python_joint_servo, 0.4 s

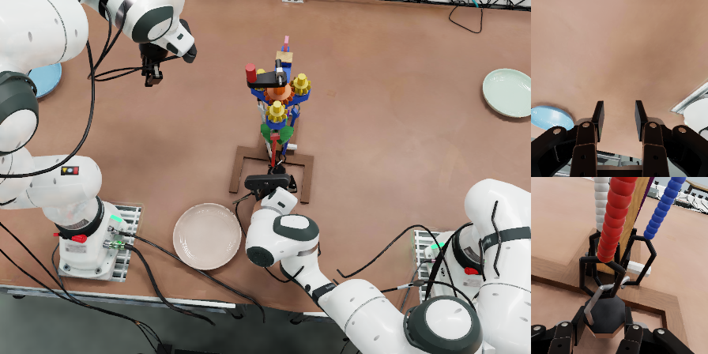R joints -25 -80 117 -120 18 144 83, 208 9 37, 86 -8 -50, 4 -97 22, 44. L joints 11 -12 -37 -137 9 112 36, 380 396 237, -11 36 -92, -92 -40 -5, 36. Camera -283 21 1153, 39 2 -92, 8 -100 1
right.servo_j([-0.436, -1.396, 2.039, -2.092, 0.310, 2.514, 1.441])
right.gripper.move(0.044)
left.servo_j([0.186, -0.207, -0.638, -2.391, 0.158, 1.953, 0.630])
left.gripper.move(0.036)

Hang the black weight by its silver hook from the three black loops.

right.servo_j([-0.435, -1.393, 2.040, -2.100, 0.309, 2.519, 1.440])
right.gripper.move(0.003)
